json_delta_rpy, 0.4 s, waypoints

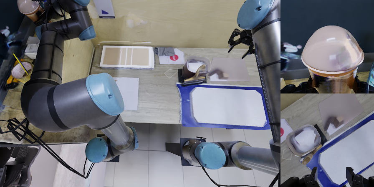R 458 -381 385, -7 -3 -100, -56 -83 7, 60. L 602 581 438, 11 89 -44, 99 -13 0, 71. Camera 51 46 894, 35 4 -94, 4 -100 -2

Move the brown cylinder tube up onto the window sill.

{"right": {"position": {"x": -1.0, "y": 0.0, "z": -0.3}, "rotation": {"roll": 0.0, "pitch": -0.3, "yaw": 0.1}, "grip": 0.69}, "left": {"position": {"x": 0.4, "y": 1.1, "z": -5.4}, "rotation": {"roll": -0.1, "pitch": 0.3, "yaw": -0.1}, "grip": 0.35}}
